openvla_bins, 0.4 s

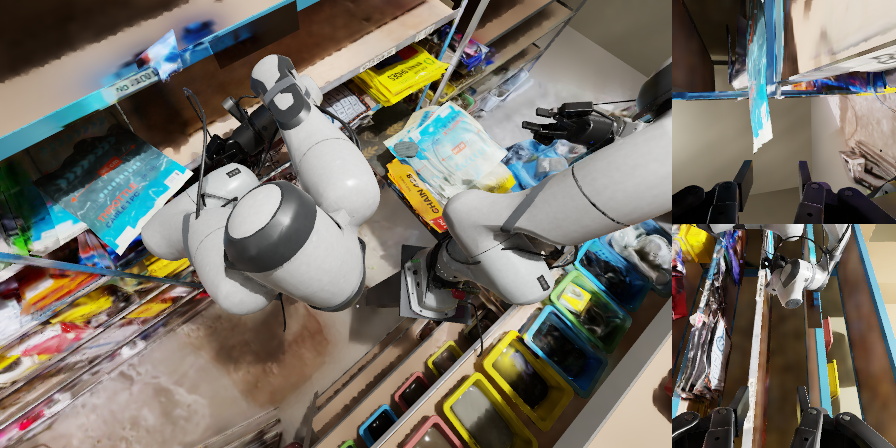R 523 -277 664, -97 -24 7, 1 -33 -94, 44. L -340 -146 677, -81 58 11, 24 16 96, 42. Camera 1167, 2 -32 -95

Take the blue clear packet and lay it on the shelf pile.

128 128 128 128 128 128 127 128 128 128 128 128 128 123
